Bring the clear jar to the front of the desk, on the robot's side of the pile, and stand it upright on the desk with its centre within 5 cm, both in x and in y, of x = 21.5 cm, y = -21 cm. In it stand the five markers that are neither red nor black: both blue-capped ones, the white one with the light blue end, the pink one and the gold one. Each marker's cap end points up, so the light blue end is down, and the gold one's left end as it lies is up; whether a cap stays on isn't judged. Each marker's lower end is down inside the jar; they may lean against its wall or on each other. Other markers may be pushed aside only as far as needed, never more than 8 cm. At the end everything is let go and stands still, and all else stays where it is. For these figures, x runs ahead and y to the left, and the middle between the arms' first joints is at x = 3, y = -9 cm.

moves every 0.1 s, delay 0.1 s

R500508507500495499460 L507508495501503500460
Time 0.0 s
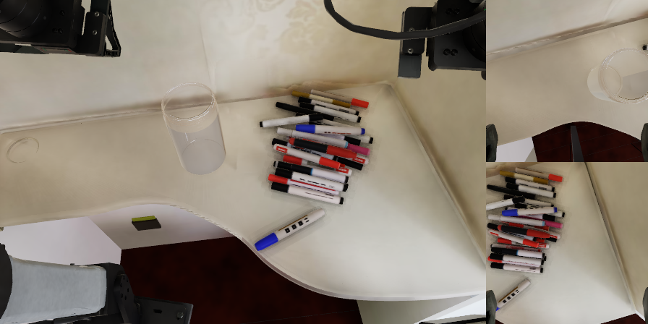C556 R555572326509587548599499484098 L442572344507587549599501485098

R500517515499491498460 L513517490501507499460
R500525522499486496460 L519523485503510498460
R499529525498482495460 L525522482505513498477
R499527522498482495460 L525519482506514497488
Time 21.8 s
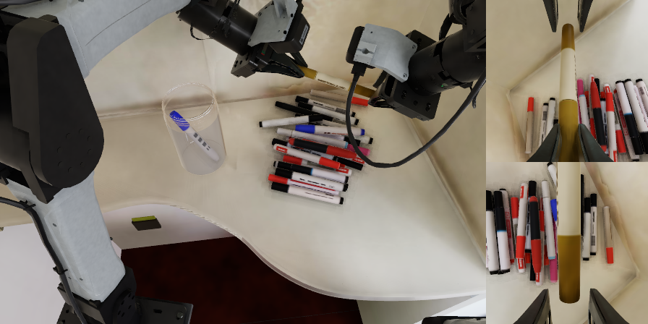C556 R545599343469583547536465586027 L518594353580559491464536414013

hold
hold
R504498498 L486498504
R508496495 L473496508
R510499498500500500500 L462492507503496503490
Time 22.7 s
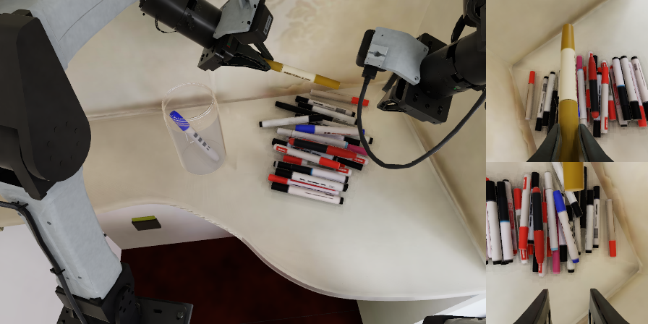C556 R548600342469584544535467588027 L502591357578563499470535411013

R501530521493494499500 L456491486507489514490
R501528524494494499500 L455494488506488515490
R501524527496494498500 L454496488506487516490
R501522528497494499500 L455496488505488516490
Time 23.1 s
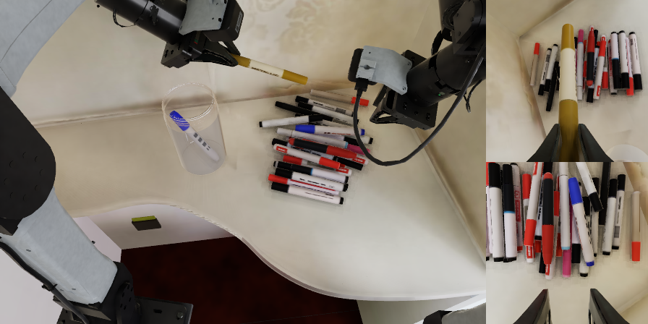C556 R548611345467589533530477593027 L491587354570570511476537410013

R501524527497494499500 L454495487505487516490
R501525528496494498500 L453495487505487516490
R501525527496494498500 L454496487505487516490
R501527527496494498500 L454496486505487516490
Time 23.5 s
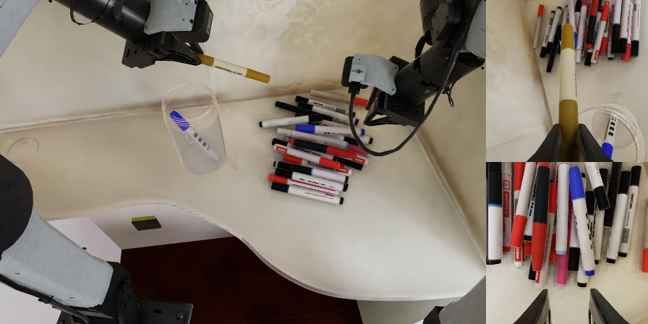C556 R549620351466591525525483595027 L477584352559578523484539409013

R501528524495494498500 L454497486505488516490
R501527523495494498500 L456498487504488516490
R501519518497496499500 L468500489503492513490
R503516516498496499500 L473501489502493511490
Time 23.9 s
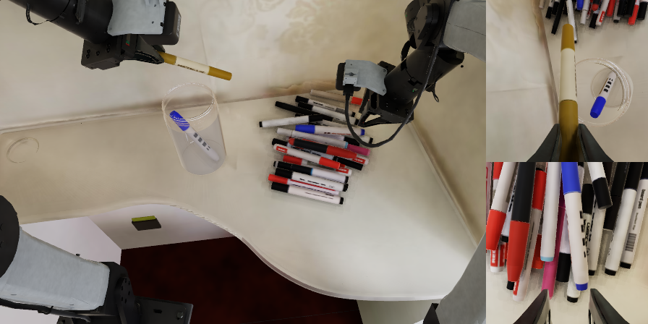C556 R549629357466592517520489597027 L464581350545582535491543410013

R503513515498497499500 L475501489501493510490
R503514516498497499500 L475500489501493510490
R502515514497497499500 L478500489502494509490
R503513512498497499500 L481500490502495508490
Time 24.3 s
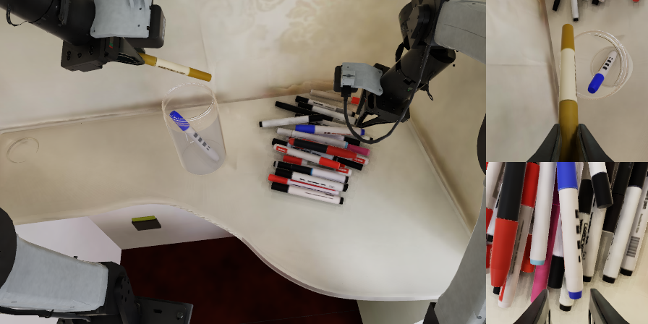C556 R549632360466593513516492598027 L458580349537584539494544410013

R503512512 L484500490501496507490
R503511511499498499500 L485501491500497507490
R503511511 L486502491500497507490
R504511511498499499500 L486500492501496507490
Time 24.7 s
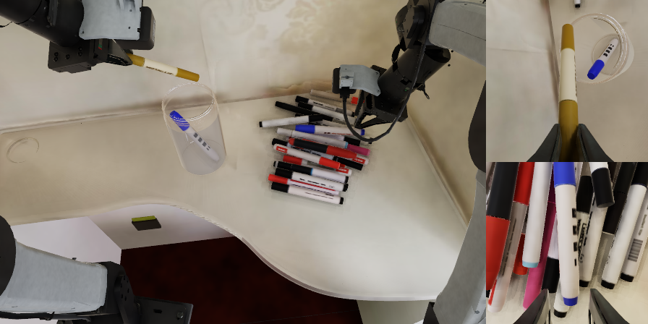C556 R550635361465593511514494599027 L454580349532585541496544411013

R504510510 L487499492502497506490
R504508509 L490499492501497505490
R504507507 L493500492501498504490
R504506507 L494501493501499504490
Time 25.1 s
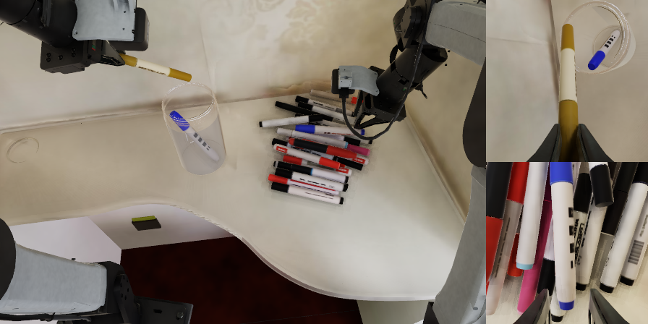C556 R550636362465593509513495599027 L452579348530585542497545411013

R504506507 L495501493500499504490
R504506507 L495501493500499504490
R504505505 L495501493500499504490
R503503503 L496501493500499503490
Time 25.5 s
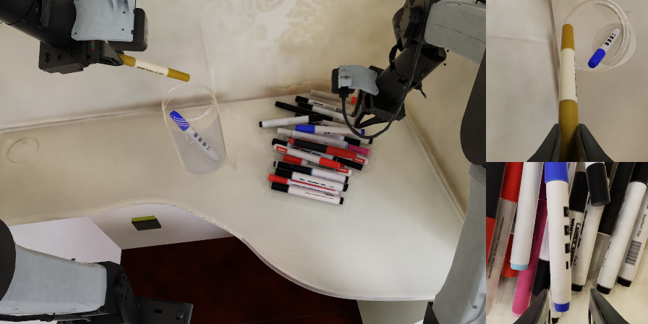C556 R550637363465593509513496599027 L451579348528586543496546411013

R502501502 L498502495
L499503498
L500503499
hold
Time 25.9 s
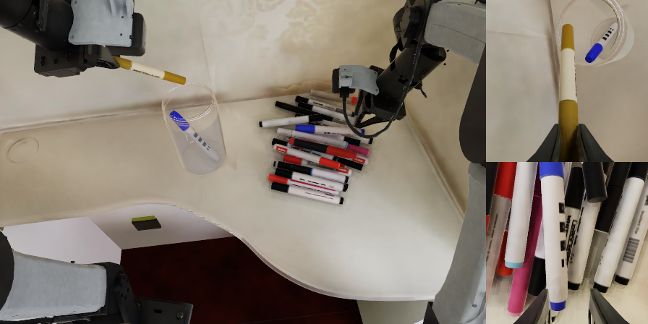C556 R551637364466594509513495599027 L450579347526586543496546411013

hold
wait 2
R499504498499499500500 L505509503496497502490
R498508496497499500500 L510519506492495505490
R497511495496499500500 L514530507487490509490
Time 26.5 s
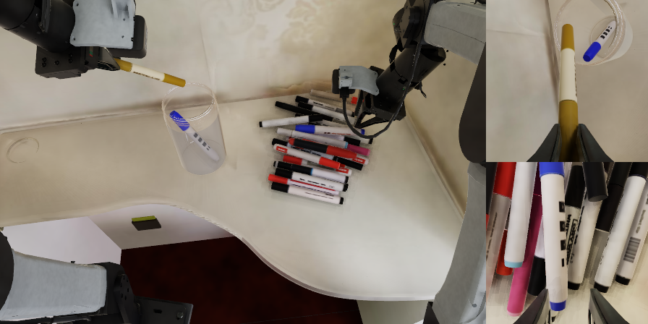C556 R551638364466594508513496599027 L452581346524588541495544410013

R497512495496499500500 L515538509485486512490
R496510496497499500500 L515540514484484513490
R495509496497498500500 L515538518485483513490
R495507497 L509526517490486510490
